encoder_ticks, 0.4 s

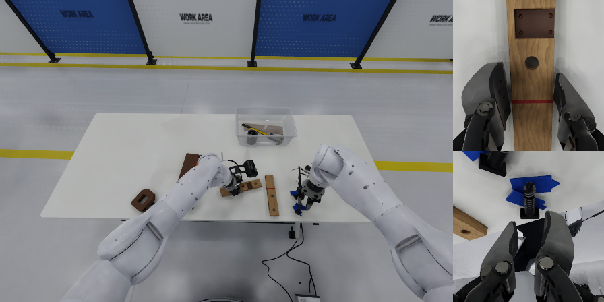R joints -24 -54 22 -59 -11 48 87, 436 -281 53, -23 12 -97, -47 -88 0, 24. L joints 30 -90 -33 -38 63 -41 -42, 515 -27 13, 13 -45 -89, -96 -28 0, 41. Camera 174 14 808, 56 2 -83, 3 -100 -1
1779,1428,2299,1375,1918,2594,3035,24,2386,1025,1669,1614,2762,1584,1567,41

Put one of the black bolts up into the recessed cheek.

1787,1410,2243,1421,1998,2565,2968,24,2387,1026,1668,1612,2762,1586,1566,0
